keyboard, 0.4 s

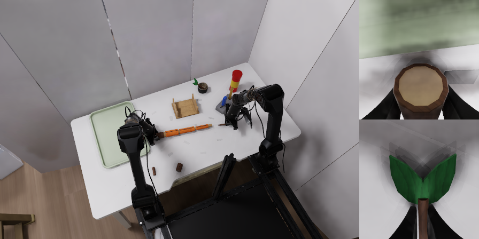R 268 1277 771, -13 99 -3, 20 0 -98, 8. L -133 1274 689, 45 89 9, -22 1 97, 34. Camera 1292, 0 85 53, 100 1 0

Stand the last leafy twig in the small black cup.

R> d2 f1 x5 L> x11
